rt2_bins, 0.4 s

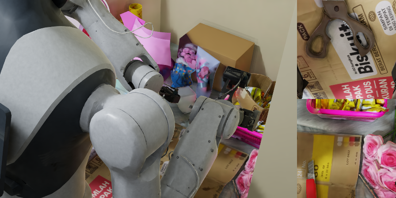R 459 -242 260, 80 12 -58, 14 -99 -1, 121. L 362 -14 111, 15 -3 -99, -20 -98 0, 96. Camera -407 -591 1096, 60 46 -66, 61 -79 0

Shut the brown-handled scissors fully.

0 128 128 128 128 128 128 0 112 136 108 133 141 145 90
